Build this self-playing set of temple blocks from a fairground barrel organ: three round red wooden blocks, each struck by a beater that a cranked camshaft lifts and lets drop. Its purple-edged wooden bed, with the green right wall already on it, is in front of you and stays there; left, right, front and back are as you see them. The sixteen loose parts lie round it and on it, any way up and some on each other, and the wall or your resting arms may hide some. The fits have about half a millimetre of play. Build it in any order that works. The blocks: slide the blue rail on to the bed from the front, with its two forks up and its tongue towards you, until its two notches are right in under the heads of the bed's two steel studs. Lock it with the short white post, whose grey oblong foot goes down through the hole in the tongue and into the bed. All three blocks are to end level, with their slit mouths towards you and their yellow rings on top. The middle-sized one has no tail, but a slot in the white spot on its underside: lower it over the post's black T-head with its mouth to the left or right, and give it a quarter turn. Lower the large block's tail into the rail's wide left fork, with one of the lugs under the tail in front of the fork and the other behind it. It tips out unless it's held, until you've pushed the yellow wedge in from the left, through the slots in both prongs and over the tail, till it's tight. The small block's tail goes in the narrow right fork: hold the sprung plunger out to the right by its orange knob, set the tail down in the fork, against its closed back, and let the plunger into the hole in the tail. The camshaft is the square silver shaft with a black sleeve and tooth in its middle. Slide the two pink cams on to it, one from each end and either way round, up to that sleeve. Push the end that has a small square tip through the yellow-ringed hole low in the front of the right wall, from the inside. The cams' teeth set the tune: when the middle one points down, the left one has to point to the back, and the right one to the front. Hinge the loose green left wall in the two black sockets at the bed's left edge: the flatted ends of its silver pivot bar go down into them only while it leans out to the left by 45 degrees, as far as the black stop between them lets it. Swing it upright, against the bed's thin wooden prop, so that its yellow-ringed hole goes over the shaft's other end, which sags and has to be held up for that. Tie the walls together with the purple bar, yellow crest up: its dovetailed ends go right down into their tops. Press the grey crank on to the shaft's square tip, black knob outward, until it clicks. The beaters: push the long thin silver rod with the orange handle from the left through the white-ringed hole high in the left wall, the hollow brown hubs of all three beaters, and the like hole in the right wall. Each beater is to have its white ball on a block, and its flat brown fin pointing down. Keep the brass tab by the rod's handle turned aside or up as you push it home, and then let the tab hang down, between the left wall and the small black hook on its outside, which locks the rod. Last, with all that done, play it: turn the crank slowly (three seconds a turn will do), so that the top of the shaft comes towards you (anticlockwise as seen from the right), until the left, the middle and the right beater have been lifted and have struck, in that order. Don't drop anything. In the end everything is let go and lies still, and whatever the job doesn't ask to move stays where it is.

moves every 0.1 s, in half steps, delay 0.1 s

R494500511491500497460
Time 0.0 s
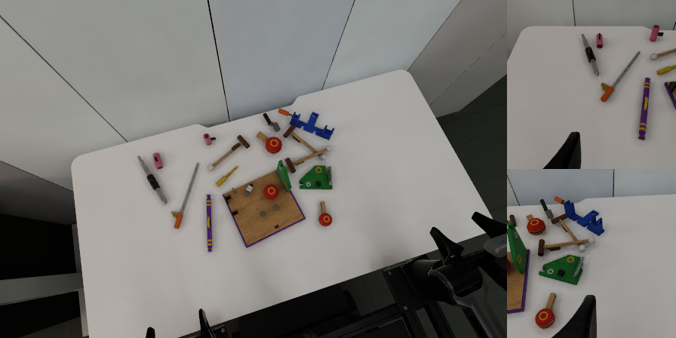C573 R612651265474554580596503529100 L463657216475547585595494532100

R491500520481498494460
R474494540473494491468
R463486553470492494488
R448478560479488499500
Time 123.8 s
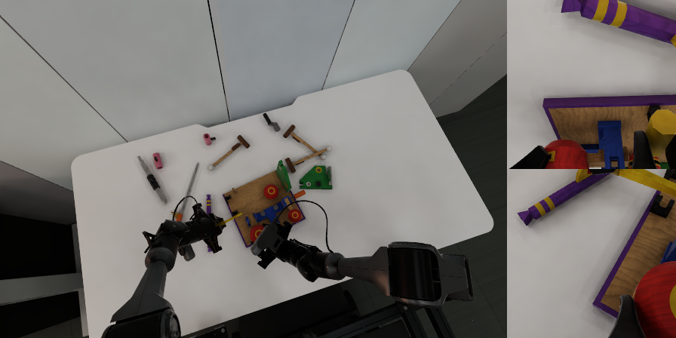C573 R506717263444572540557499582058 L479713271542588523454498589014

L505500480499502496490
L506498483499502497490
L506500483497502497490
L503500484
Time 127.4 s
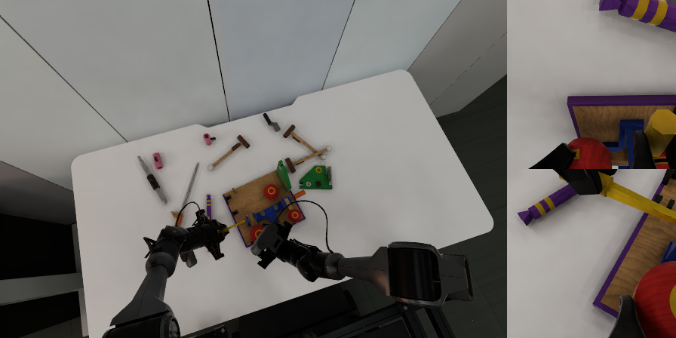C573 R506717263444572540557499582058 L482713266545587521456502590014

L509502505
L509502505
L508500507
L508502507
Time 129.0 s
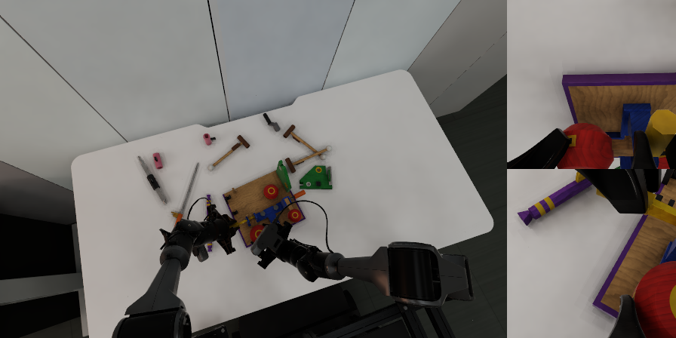C573 R506717263444572540557499582058 L490713270545587520456502590014

L510500508
L510500508
L512500508
L516500510
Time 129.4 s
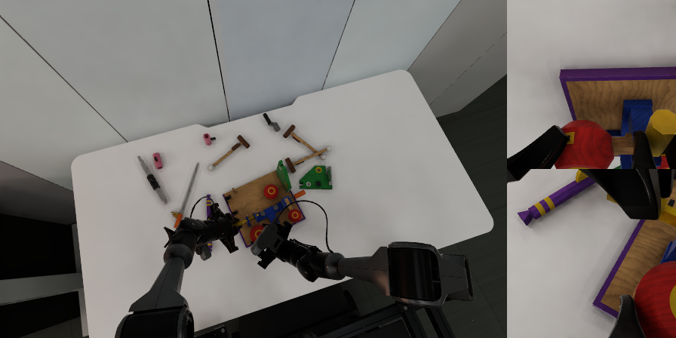C573 R506717263444572540557499582058 L492713271545587520456502590014

L515498511
L512498508
L516498510
L521498512
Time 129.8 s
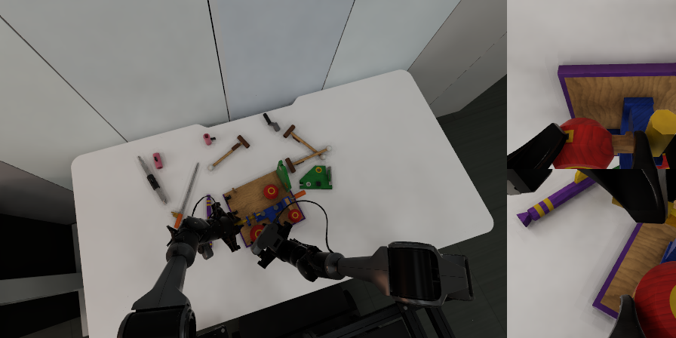C573 R506717263444572540558499582058 L493713271545587520455502589014

L525498515
L500500500500500500490
hold
hold
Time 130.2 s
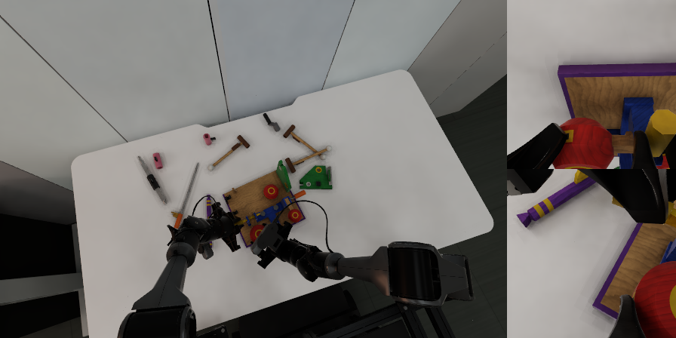C573 R506717263444572540558500581058 L493713271545587520456502590014

hold
R500502500501498498524 L502500501500500500524
R500500500501498498524 L502500501500500500524
R500500500500500500520 L502500501500500500519
R496490505
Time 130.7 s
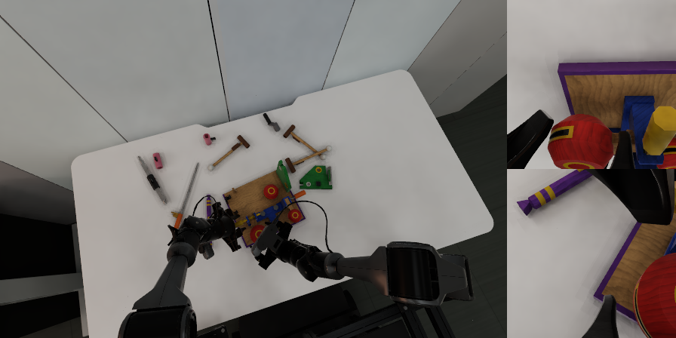C573 R507718262445574538556498583079 L493713272545587520455502589036

R496488507502504507500
R496488507502504505500
R496490505
R497492503
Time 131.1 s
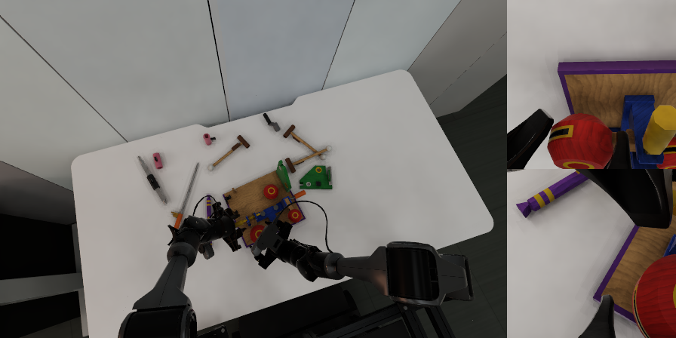C573 R506718263445574539557499582080 L493713272545587520455502589037

R497494503
R499494502
R499496502
hold
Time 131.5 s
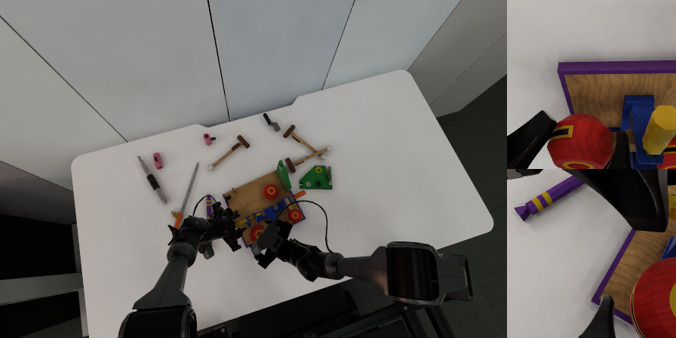C573 R506718263445573540557498582080 L493713272545587520455502589037

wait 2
R506488494 L494488498
R514480490 L489478496
R527470484 L480458491
R538466475 L474442489
R544462502503506499500 L487450506500502500500
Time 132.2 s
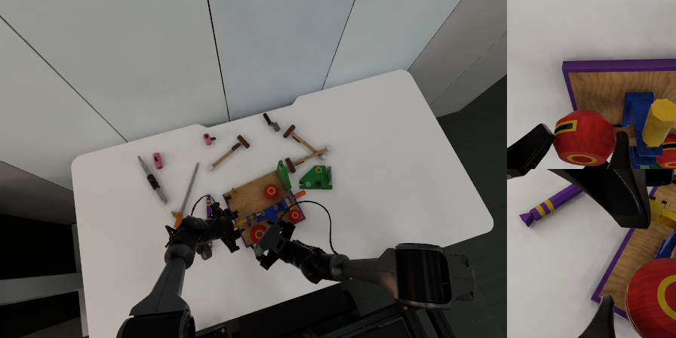C573 R508713262444572540558499581080 L492710271545587519456503590037

R547460531504514501500 L506466521500506500500
R545462549504518501500 L518478529500508500500
R550462559505522504500 L532482536497512503500
R555464563505522504500 L540486543494514506500
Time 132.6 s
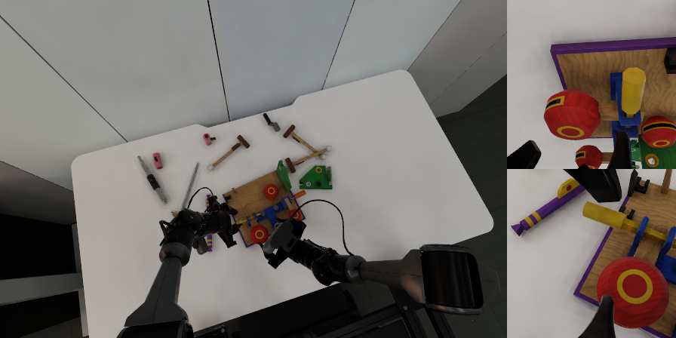C573 R515706265446571545563499577080 L491704275545587519459501591037

R556466559506522502500 L543486546494516506500
R560472559506522502500 L545494547492514510535
R567474559506524502500 L547502548492514512535
R567478557504524501500 L548506546492512512521
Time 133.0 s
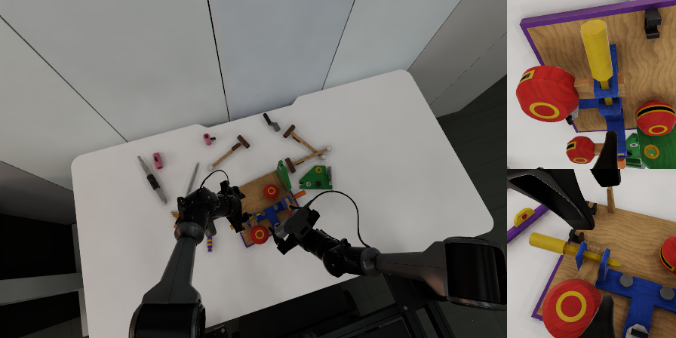C573 R523699275450568554573499569080 L498703284542590513467502594060

R568482555504524501500 L549516542493512515500
R572486554506526502500 L550524540495510515500
R573490552506526502500 L548528538497508516500
R576494551506526502500 L549534536497508514500
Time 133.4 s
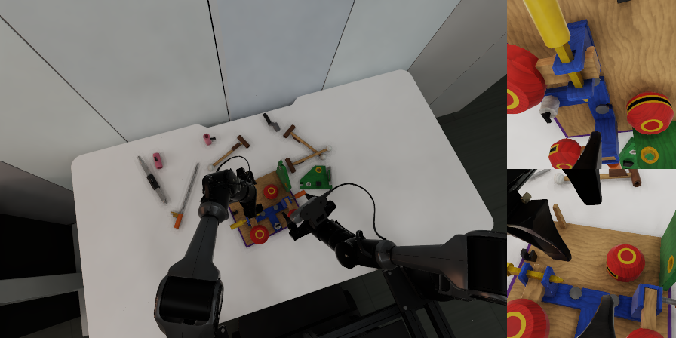C573 R534696284457565562581498558080 L507706292535593508474502597071

R579496548505526504500 L550538534499508515500
R574498542505524504500 L547538529499506515500
R551500530506516502500 L532526517499504510500
R543500523506512502500 L516512508
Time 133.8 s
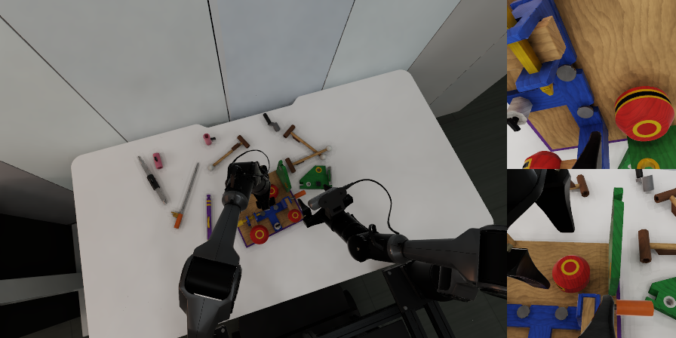C573 R546694291465562570589498545080 L515713297528596506479500598071

R538500519504510501500
R538500517503510503500
R533500515504508501500
R528500512504506501500
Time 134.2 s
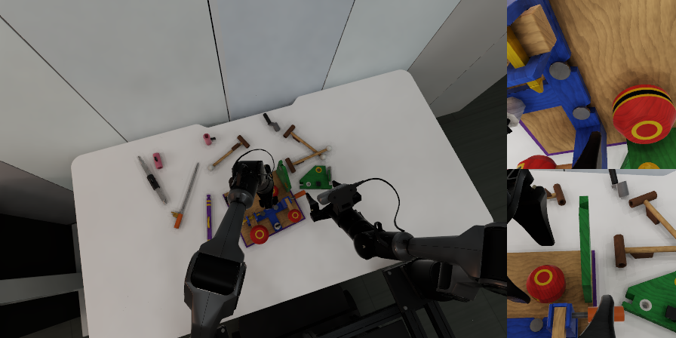C573 R552694294469560574592499539080 L516714298526596506479500598071

R524500510502504501500
R523502508502504501500
R521502507502504501500
R521502507502504501500
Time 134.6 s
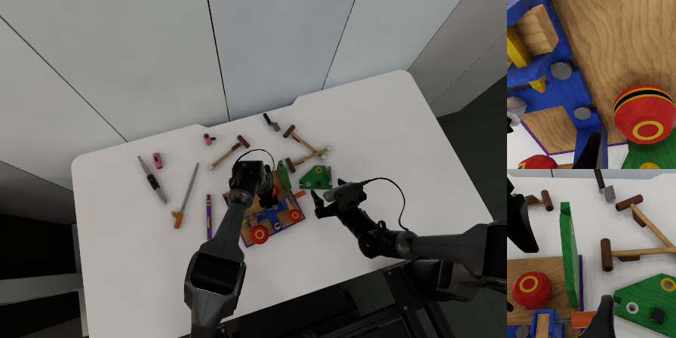C573 R555693296471559576593500536080 L516714298526596505479500598071

R516502508
R513502505
R508504503
R504504499
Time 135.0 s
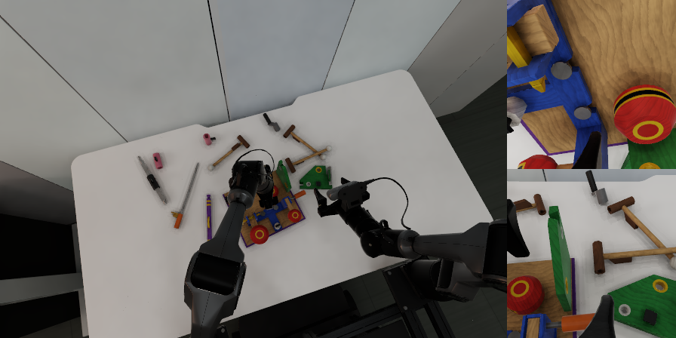C573 R557693297472558577594500534080 L516714298526596505479500598071

R504504499
R504504499
R504504499
R504504501
R502502501
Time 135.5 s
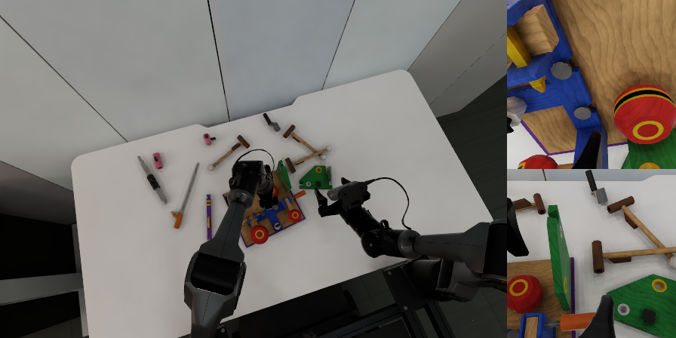C573 R558693297472558576594500535080 L516714298526596505479500598071

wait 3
L500504500
L502510501
L502512501
L503518499
L503524499499498502500
L503524499
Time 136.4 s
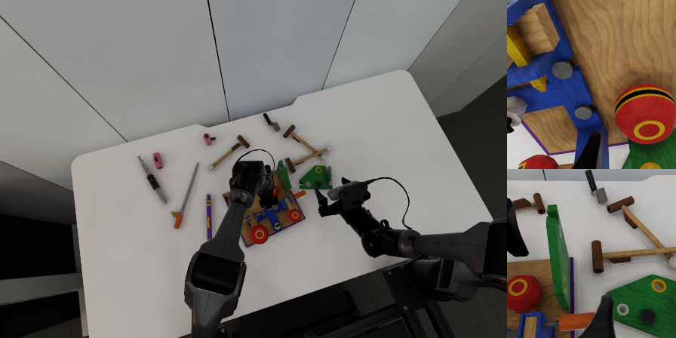C573 R558693297472558576594500535080 L516714298526596505479500598071

L503528499
L503528499
L502526501
L502526501
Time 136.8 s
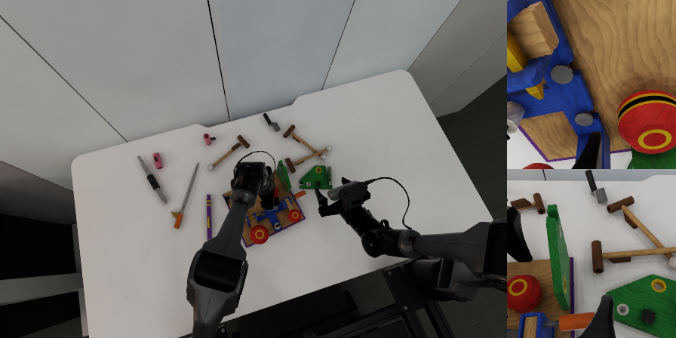C573 R558693297472558576594500535080 L517717298526597505479501598071

L502528501
L502528501
L504528499
L504528499
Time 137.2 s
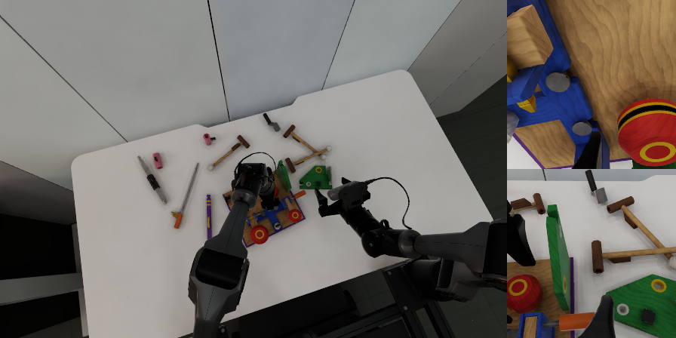C573 R558693297472558576594500535080 L517720298525597505478501598071

L506526502
L504520501
L502514501
L501510503
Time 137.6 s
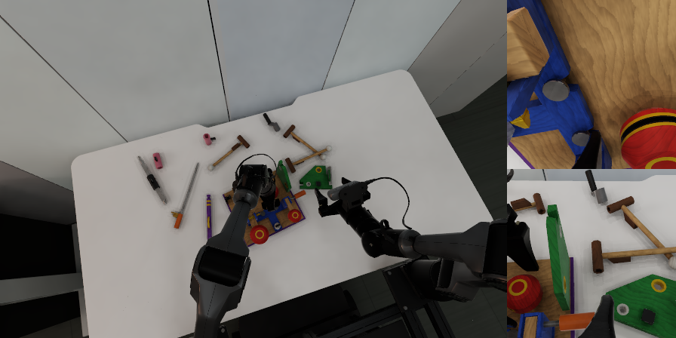C573 R558693297472558576594500535080 L518722298525597504479501598071

L501508503
L501508503
L502506501
L500504500
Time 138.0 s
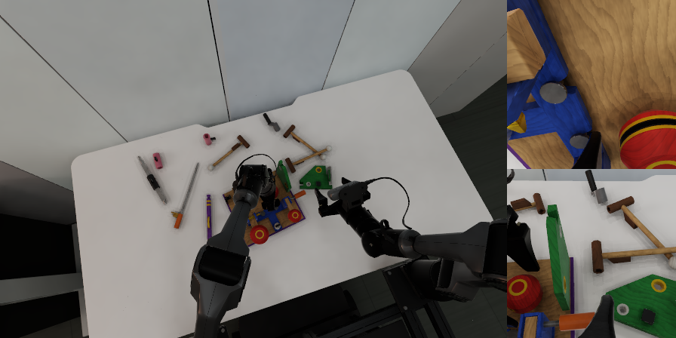C573 R558693297472558576594500535080 L518723298525597505478501598071

hold
hold
hold
hold
L501502498500500500460
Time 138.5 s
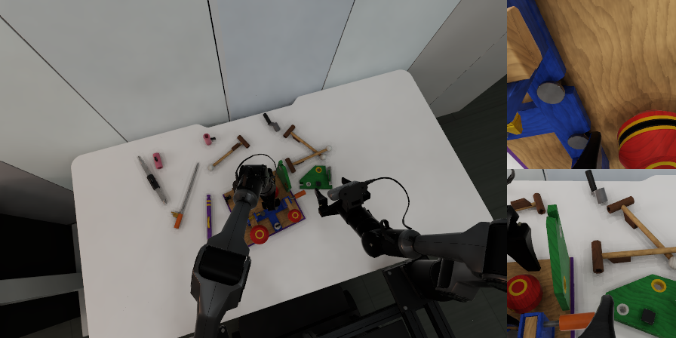C573 R558693297472558576594500535080 L518723298525597505478501598071

L499502497500500500460
L501502498500500500460
L501500498500502500460
L501500498500500500460
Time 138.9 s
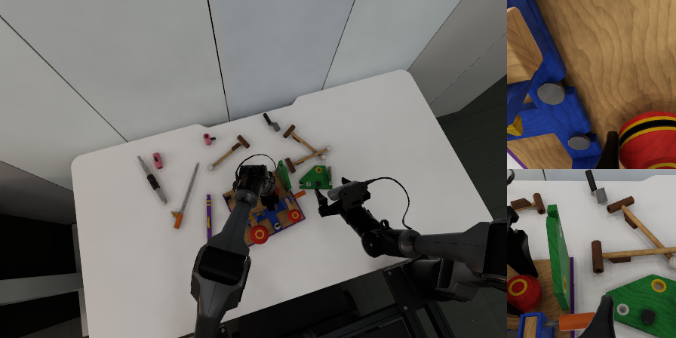C573 R558693297472558576594500535080 L518723298525597505478501598049

L501500498500500500460
hold
hold
hold
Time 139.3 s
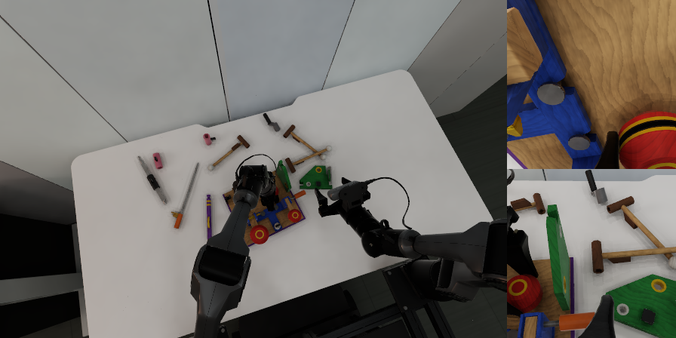C573 R558693297472558576594500535080 L518723298525597505478500598049

hold
L500486500
L500472500
L499448496
L498424495503502499490
L508410471503510499490
L516412446502516501490
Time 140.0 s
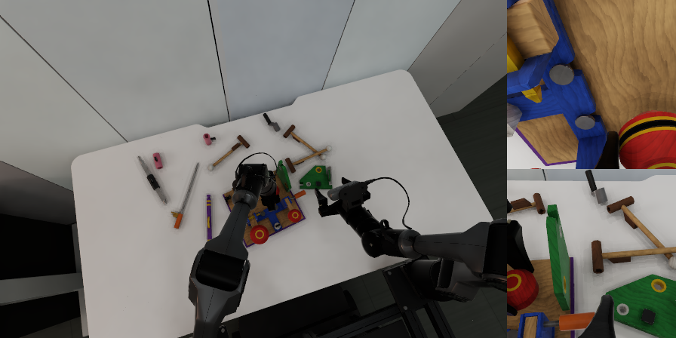C573 R558693297472558576594500535080 L518717297526596505478500598049

L525438426502520501490
L531460420502522501490
L533476421502522501490
L524482453503514499490
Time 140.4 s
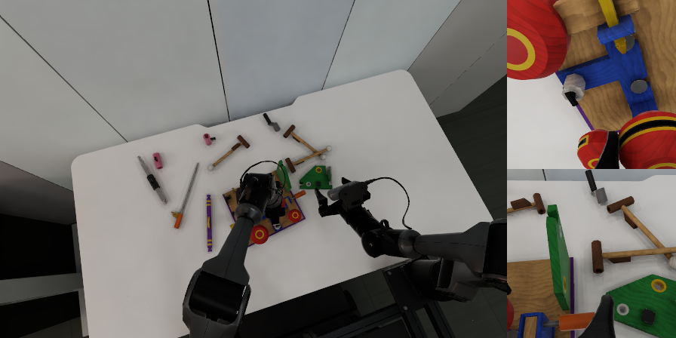C573 R558693297472558576594500535080 L522708284526597501489502599049

L521488456505514498490
L520492448505516498490
L523496432505518498490
L521494450505514498490
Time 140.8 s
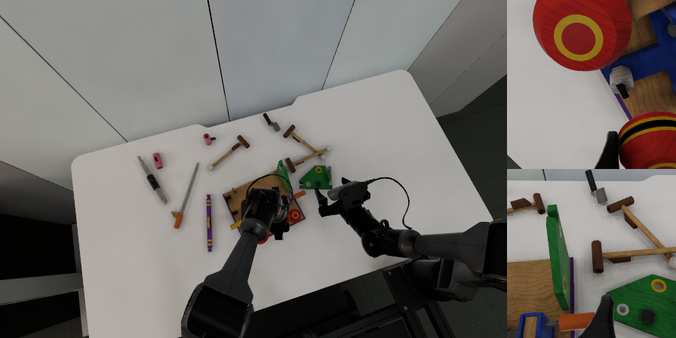C573 R558693297472558576594500535080 L525708273526597498497503600049

L518504453505514498490
L515514450505514498490
L515520444504514499490
L512514460504512499490
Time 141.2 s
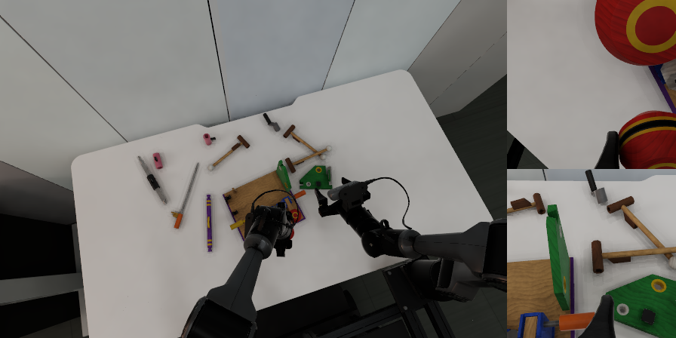C573 R558693297472558576594500535080 L528711262526596496506503600049

L509518480505508498490
L506522496505504498490
L504524499505502498490
L503526499
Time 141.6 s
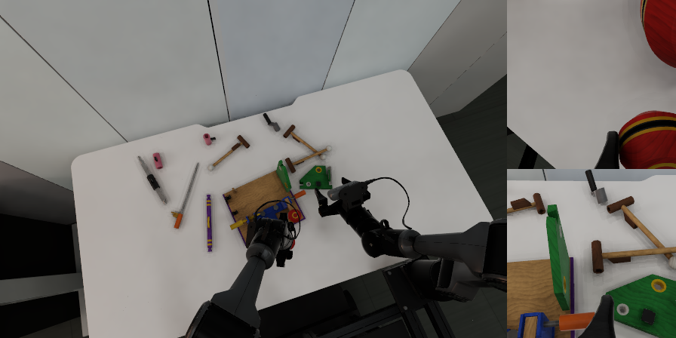C573 R558693297472558576594500535080 L529715257526596496510502599049

L503524499
L502520501
L502518501502502501490
L502516501
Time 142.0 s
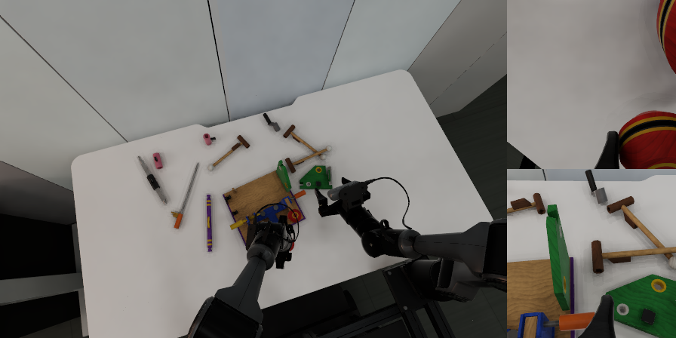C573 R558693297472558576594500535080 L528719256526596496510501599049

L502518501
L502516501
L501510503
L503504503
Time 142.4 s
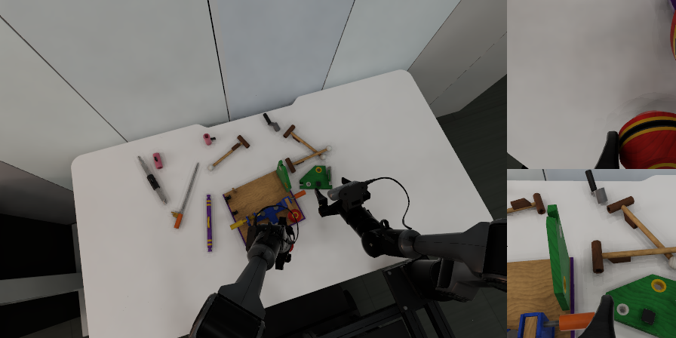C573 R558693297472558576594500535080 L528722255526597496511501599049

L502500505
L502500505
L502500505
L502500505
L502498505
L502498505
L502498505
L502498505
L503498503
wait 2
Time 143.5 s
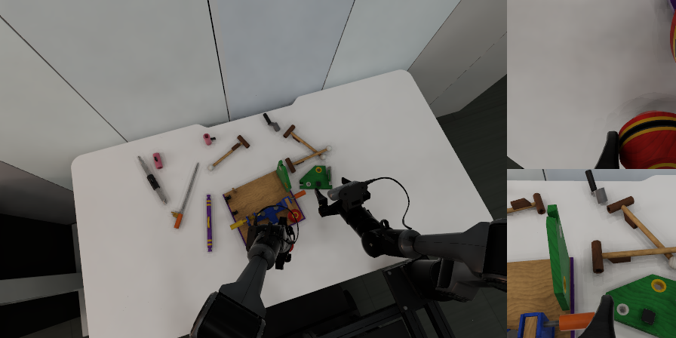C573 R558693297472558576594500535080 L529722255526597496511501599049

hold
L499506502
L499512502
L499512502
L499514502
L499514502502502501490
L497512501
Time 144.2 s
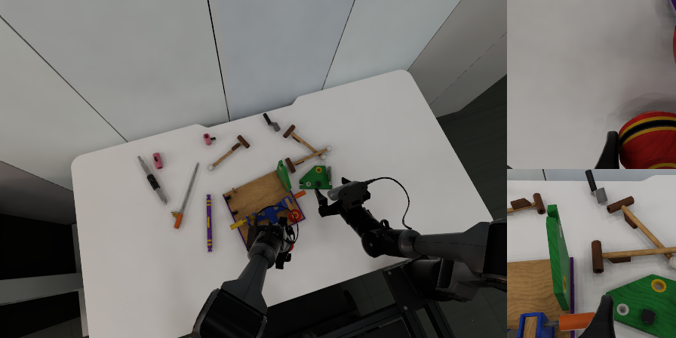C573 R558693297472558576594500535080 L529724256526597496511501599049

L498508499
L499504497
L498504495
L498504495
